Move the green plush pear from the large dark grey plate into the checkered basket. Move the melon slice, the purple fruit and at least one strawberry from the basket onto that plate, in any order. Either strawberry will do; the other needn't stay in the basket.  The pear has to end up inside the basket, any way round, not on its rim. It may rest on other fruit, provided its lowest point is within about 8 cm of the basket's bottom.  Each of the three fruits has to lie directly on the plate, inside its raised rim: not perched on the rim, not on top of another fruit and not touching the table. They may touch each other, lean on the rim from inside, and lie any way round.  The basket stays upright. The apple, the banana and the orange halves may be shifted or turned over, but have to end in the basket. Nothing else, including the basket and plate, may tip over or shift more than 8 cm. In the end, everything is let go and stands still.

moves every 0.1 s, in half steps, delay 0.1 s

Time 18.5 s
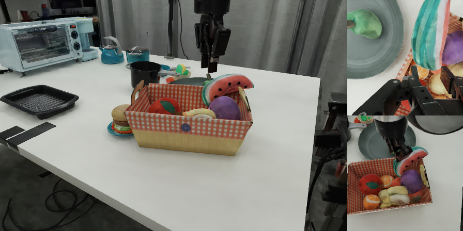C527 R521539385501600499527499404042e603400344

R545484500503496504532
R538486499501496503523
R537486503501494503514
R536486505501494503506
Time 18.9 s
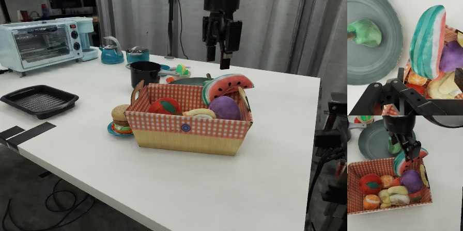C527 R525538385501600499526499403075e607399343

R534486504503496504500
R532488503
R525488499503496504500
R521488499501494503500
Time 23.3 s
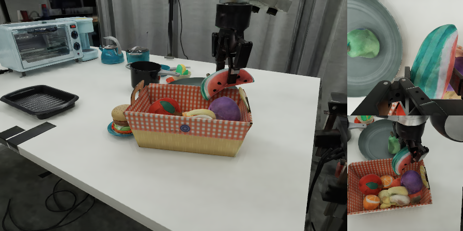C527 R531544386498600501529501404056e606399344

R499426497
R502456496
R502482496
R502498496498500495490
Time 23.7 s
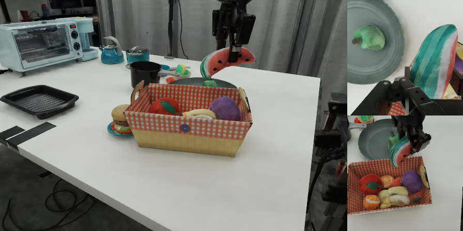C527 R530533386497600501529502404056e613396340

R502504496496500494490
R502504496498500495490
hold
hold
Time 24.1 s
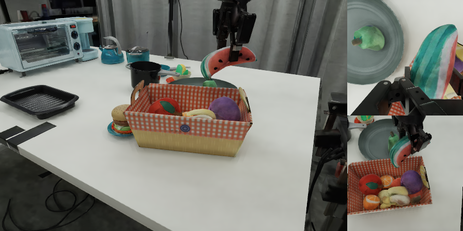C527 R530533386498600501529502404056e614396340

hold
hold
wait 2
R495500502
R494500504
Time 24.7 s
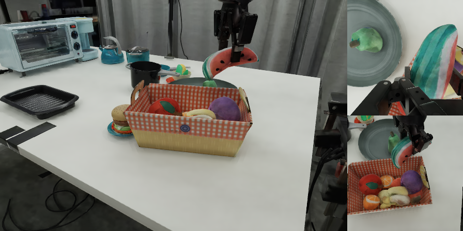C527 R531533385499600500529501404056e614396340

R493500505
R496502504
R496502504
R496502504
R496502504
R496502504
R496502504
R496504504
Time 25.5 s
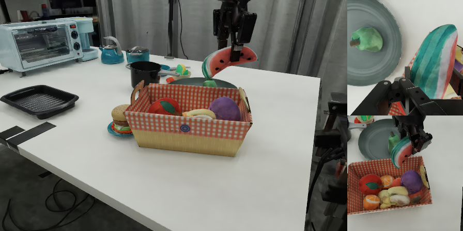C527 R531533385499600500529500404056e614396340

R496502503
hold
hold
hold
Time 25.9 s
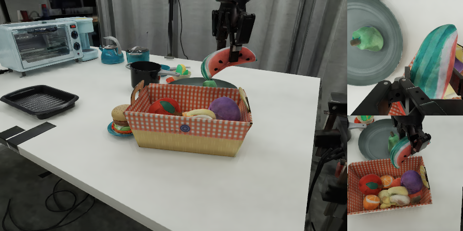C527 R530533386500600500529500404056e613396341

hold
R501500530500516500490
R501500556500530500490
R502502584500542500490
R501504599500546500490
R500504580498538499490
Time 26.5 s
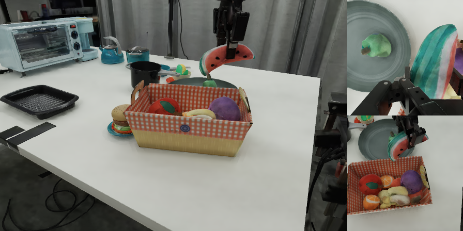C527 R531532393500600501516501401056e612397343

R498506580498538499490
R493504580498542499490
R492504565497534501490
R493504572497538501490
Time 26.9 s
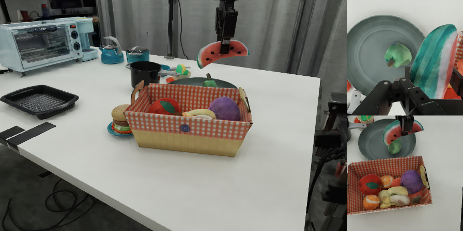C527 R531533406500600501496501400056e609399347

R493504580497542501490
R494504566497536501490
R493504572496538503490
R492506579496542503490
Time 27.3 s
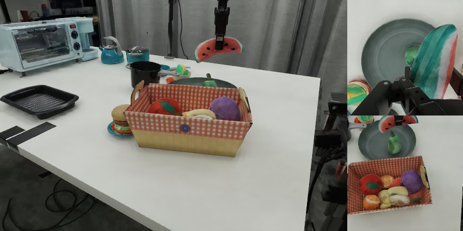C527 R532533417501600501478502402056e605401351

R492504565498536504490
R491512572499540502490
R491518576497546501490
R490534573496552503490
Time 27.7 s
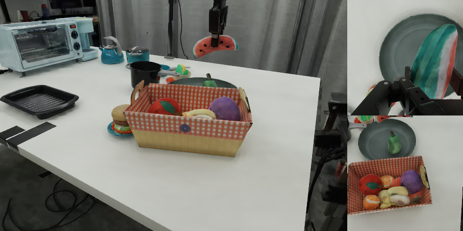C527 R532533426501600502462502407056e603404355

R489546571496554503490
R490570551496538503490
R488586532499522502490
R487586521501510503490
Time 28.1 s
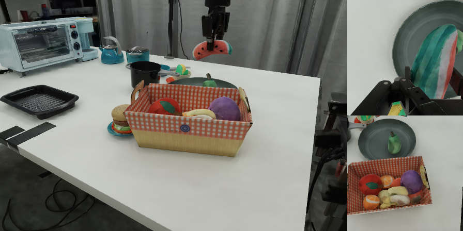C527 R532538436501600500441501419056e598408360

R486580515501506503490
R486568511502504505490
R484556510502504505490
R485546508501504507490
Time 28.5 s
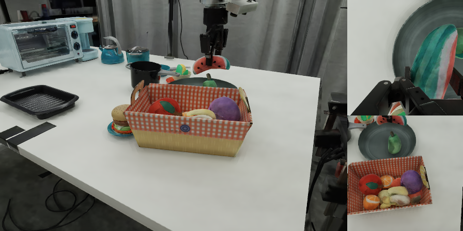C527 R532550438503600500439501421056e592414365

R486534506501502507490
R487528507501502507490
R487522507502502505490
R487522507502502505490
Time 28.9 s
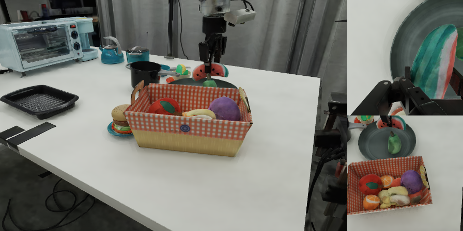C527 R532557438503600499438501422056e589418367

R488522505502502505490
R488522505502502505490
R490520506502502505490
R490514506501502507520
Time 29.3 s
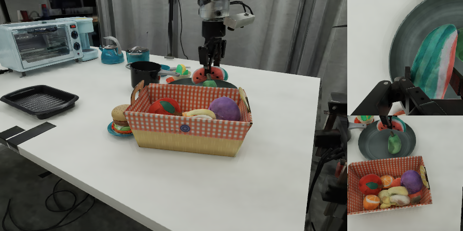C527 R532559438503600499438501422056e588419368

R490508506503502508520
R490504506503502508520
R490502506502500505513
R491502504502500505505
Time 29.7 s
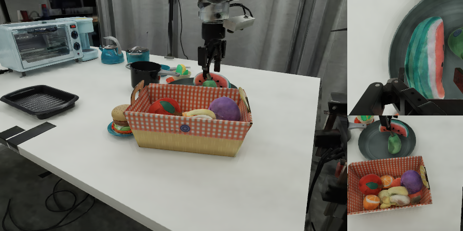C527 R532561438502600500438501422073e588420369

R492502503
R492502503
R492502503
R494502504
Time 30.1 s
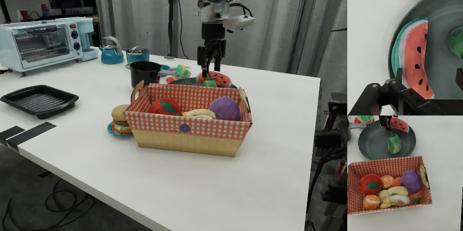C527 R531560438502600500437501422075e588420369

R494502504
R494502504
R495502502
R495502502
R495502502
R495502502
R495502502
R497504501
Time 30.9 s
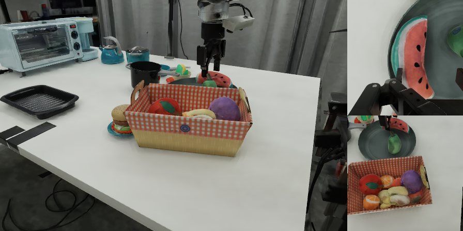C527 R531560438501600500437501422075e588420369

hold
hold
hold
hold
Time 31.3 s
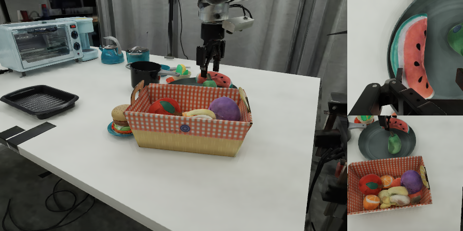C527 R530561439500600500437500422075e588420369

hold
hold
R503464499
R503430499
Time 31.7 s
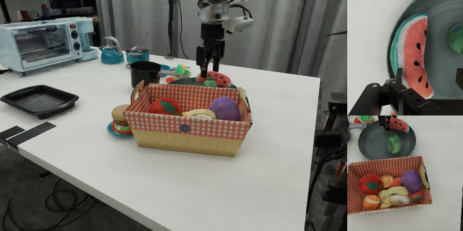C527 R530561439500600500437500422075e588420369

R502386492499494497500
R507350481496490494500
R510360454496484491512
R510384431497482487512
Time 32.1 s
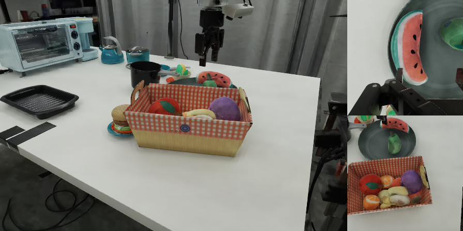C527 R528549439499600500439499420077e591415366

R513416412496480487510
R515454395496480485500
R516476392498482486500
R517486390498484486500
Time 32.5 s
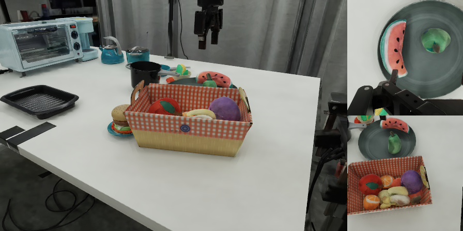C527 R526537428502600498448499415087e596408359

R520488416499490488500
R519486418499492488500
R520484416501492489500
R519484404501490489500
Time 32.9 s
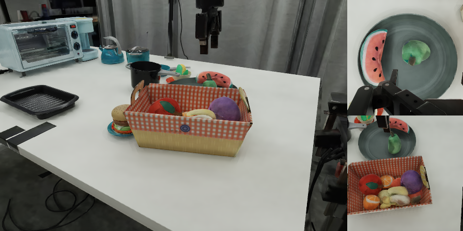C527 R525538415505600496455499411087e597406354

R519482422501494489500
R517482417501494489500
R517482417501492489500
R518482406501490489500
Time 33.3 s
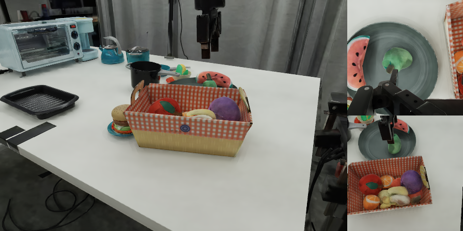C527 R524538403508600495461499408087e599404350

R517482426503494490500
R519482422503494490500
R518482420504492488500
R518484411502490487500
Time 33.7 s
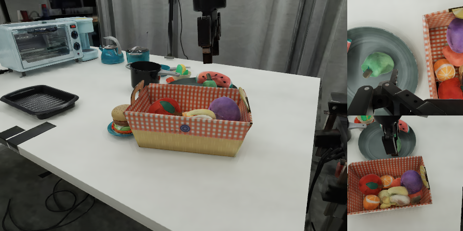C527 R523537391510599495466499406087e600402347

R518484429503494490500
R517488430503494490500
R521492437503494490500
R522494439503494490500
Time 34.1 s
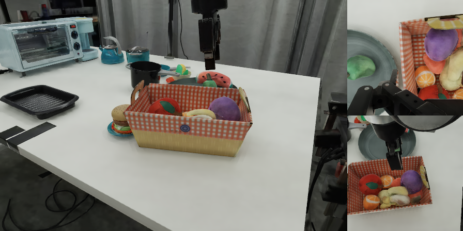C527 R522538381513599494471498404087e601401344

R522496444505494491500
R521494454505496491500
R522498466505496491500
R522500480506498492500
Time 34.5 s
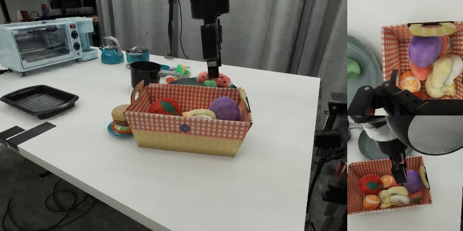C527 R522539371515599493476497403087e600401342

R524502488506498492500
R522504491506498492500
R520508492506498492500
R518510491505498494500
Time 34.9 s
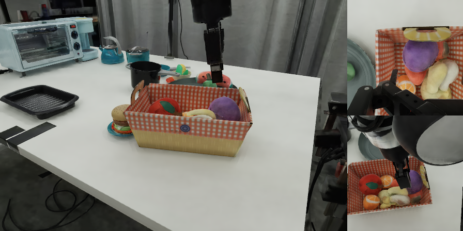C527 R523541368517598494479498402087e600401342

R515510492505498494500
R512508495505498494500
R509504500504500496500
R508502502504500496500
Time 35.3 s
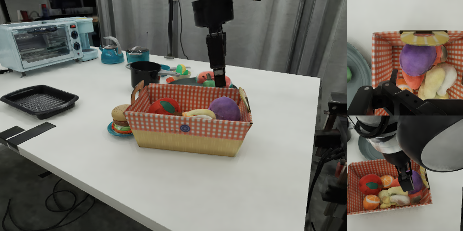C527 R524542367519598494480498402087e600402342

R507500504506500496500
R506498505506500496500
R506498505506500496500
R506498505506500496500
R507498504506500496500
R507498504506500496500
R505498503
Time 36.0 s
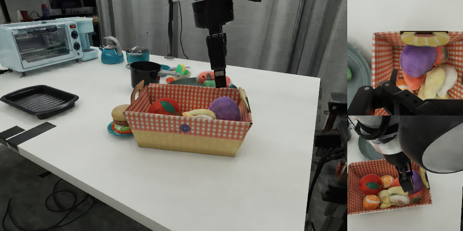C527 R525542367519598494481498402087e599402342

R505498503
R505498503
R505498503
R505498503
R506498501
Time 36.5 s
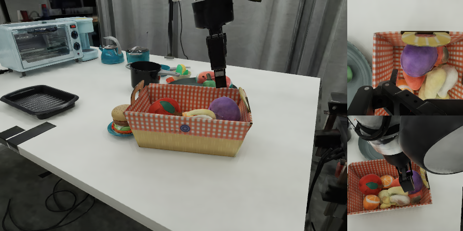C527 R525542367519598495481499402087e599402341

R506498501
R506498501
R506498501
R506498501
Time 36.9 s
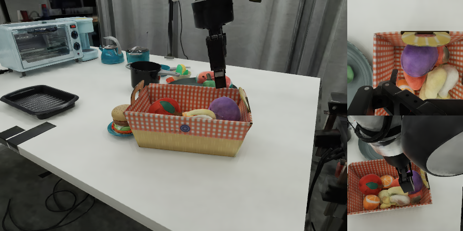C527 R525542367520598496480500402087e599402341

R506498501
R504498500
hold
hold
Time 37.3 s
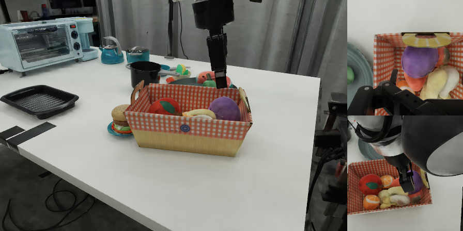C527 R525542367520598496480501402087e599402341

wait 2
R504524506
R507550513
R512578511
R512598508
R507598504
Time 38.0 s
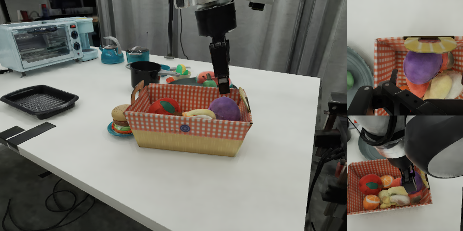C527 R527545368521598497480501402087e598402342

R504588502
R499570502
R498556504
R496538504500500504460
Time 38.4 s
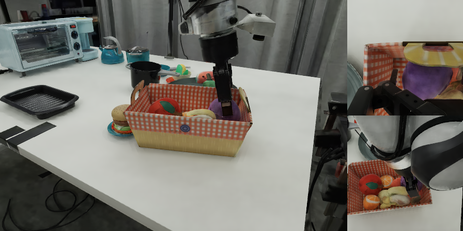C527 R530559367522597496480501402087e591407344

R493524505500502504460
R491514504500502504460
R491510504500500504460
R491510504500500504460
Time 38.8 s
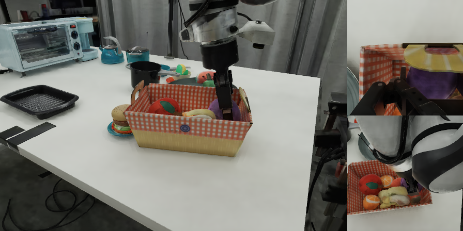C527 R530561367522597496480501402062e589408345

R491510504500500504460
R491510504500500504460
R491510504500500504460
R492510503500500504460
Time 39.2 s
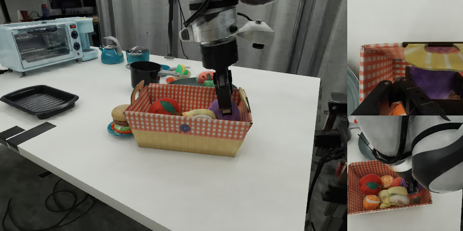C527 R530561368522598496480501402055e589408345

R495510502
R497508501
R499506502
R499506502
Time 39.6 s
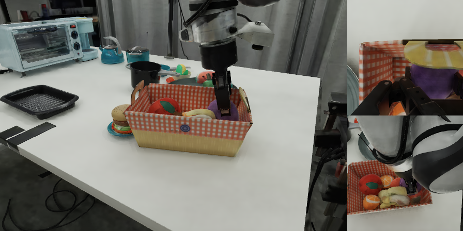C527 R529562368520598497480501402054e589408345

R496488503
R494470504
R487442504
R481416506
R474386512
R470366514
R478368518
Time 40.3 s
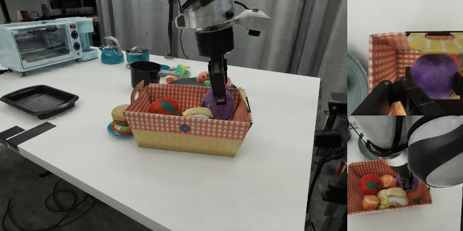C527 R526553370519598498480501402054e593406344

R487378518
R497416510
R503448504495498497490
R504474496496498496490
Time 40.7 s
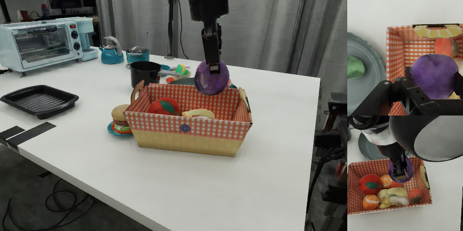C527 R523539373518598498479502402054e600402342

R505484494494496495490
R504486493494496495490
R502486492495496497490
R501486494495496497490
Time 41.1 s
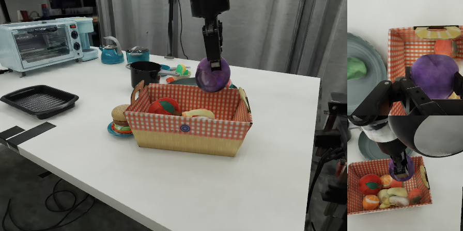C527 R523538373519598498479502402054e600401342

R501486494495496497490
R501486494495498497490
R501486494495498497490
R501486494495498497490
R501486494495498497490
R501486494495498497490
R499486493495498497490
R498488495
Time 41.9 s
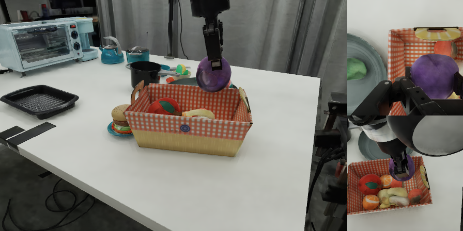C527 R524537373520598498479502402054e600401342

R498492495
R500494496
R500496496
R500496496
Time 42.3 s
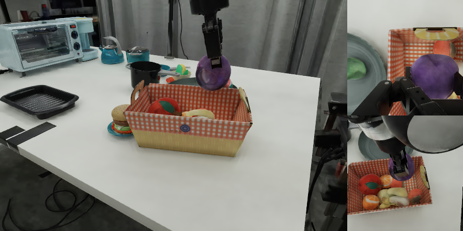C527 R523536373521598497480501402054e600401342

R500496496
R500496496
R500496496
R500496496
R500498496
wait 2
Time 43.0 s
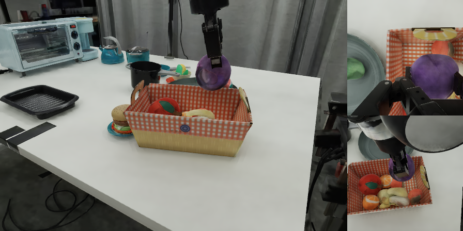C527 R523536372521598496480500402054e601401342

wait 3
R493500528500486500490
R484500555500474500490
R473500580502464501490
R466504599502458501490
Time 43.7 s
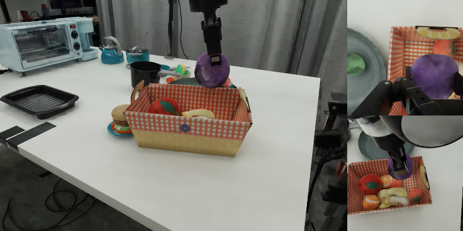C527 R522535375520598496487499401054e600401343

R468512589503464499490
R467518591504462497490
R464520594504458496490
R468518582504464496490
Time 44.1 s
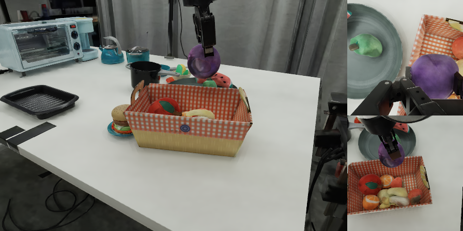C527 R519534385518598499503498400054e599403346

R465518588504462497490
R462518593504460497490
R467516584504464497490
R467522588505460498490
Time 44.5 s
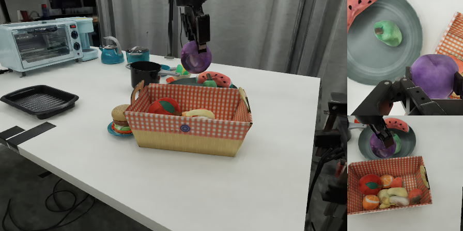C527 R515534398517598503524498403054e595406350

R464530594505456498490
R468530576505464498490
R467544571505462498490
R467558566504458500490
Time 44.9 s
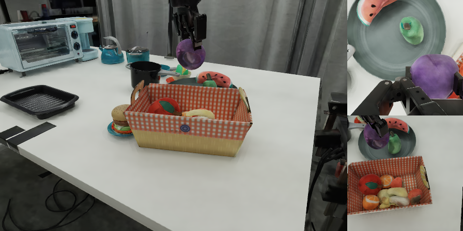C527 R512535408517598506541498409054e591410354

R469582552504466500490
R473602540504478500490
R477604529506488501490
R477598520506492501490
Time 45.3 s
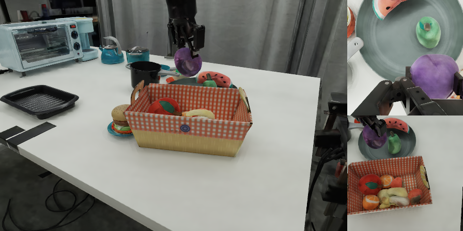C527 R511543414516598508553498415054e587414358

R478584516506494501490
R481570515506496501490
R481558515505496503490
R483548516505498503490
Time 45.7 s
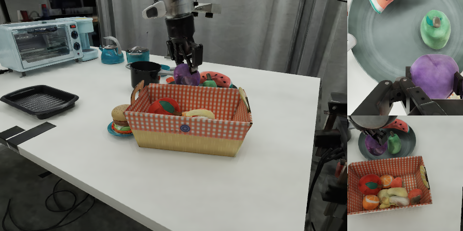C527 R510554414517598507555497416054e583420361

R486542515507498504490
R486540515508498502490
R487540513508498502490
R487540513506498501490
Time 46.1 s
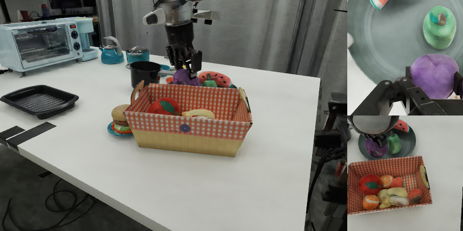C527 R509558415516598507555497416054e581422362

R487540513506498501490
R487536513508498502490
R487530513508498502526
R488526514508498502526
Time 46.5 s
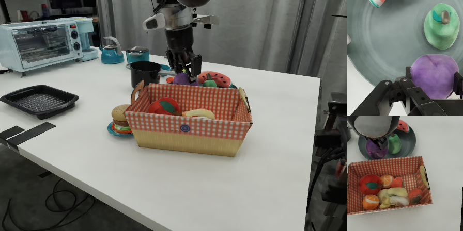C527 R509560415517598507555497417054e580423363

R489522512508500502526
R489520512508500502520
R489520512508500502511
R489520512508500502500
